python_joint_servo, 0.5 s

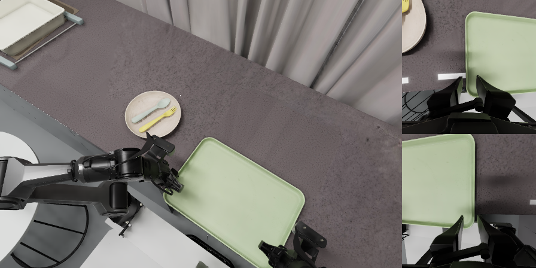R joints 57 52 -41 -8 67 59, 121 -168 66, 23 14 -96, 0 -99 -15, 29. L joints -46 47 -38 10 67 -49, 133 200 72, 32 -12 -94, -3 -99 12, 29. Camera -14 -10 802, 38 26 -89, 55 -83 0
right.servo_j([0.996, 0.902, -0.711, -0.140, 1.174, 1.030])
right.gripper.move(0.029)
left.servo_j([-0.807, 0.815, -0.664, 0.168, 1.165, -0.850])
left.gripper.move(0.029)

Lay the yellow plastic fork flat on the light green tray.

right.servo_j([1.032, 0.817, -0.666, -0.279, 1.178, 1.045])
right.gripper.move(0.030)
left.servo_j([-0.352, 1.039, -0.834, 0.071, 1.168, -0.246])
left.gripper.move(0.030)
